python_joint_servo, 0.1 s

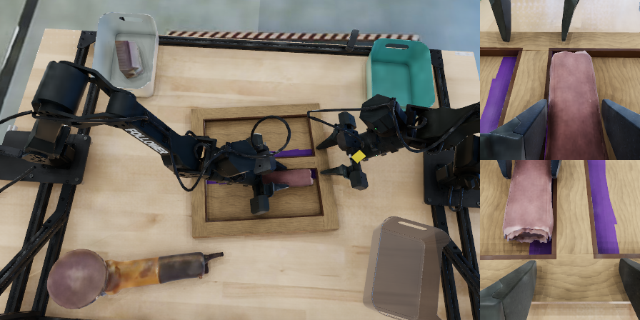R joints -14 79 15 18 -15 -15, 29 -165 35, -9 71 -70, 99 12 0, 57. L joints -5 122 58 33 -11 -7, -21 -67 38, 10 -85 -51, -99 -13 1, 38. Camera -276 25 795, 36 1 -93, 6 -100 1
right.servo_j([-0.247, 1.377, 0.257, 0.310, -0.262, -0.260])
right.gripper.move(0.057)
left.servo_j([-0.086, 2.135, 1.011, 0.584, -0.188, -0.129])
left.gripper.move(0.038)

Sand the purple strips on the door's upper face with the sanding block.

right.gripper.move(0.056)
left.servo_j([-0.096, 2.097, 0.935, 0.618, -0.199, -0.134])
left.gripper.move(0.000)
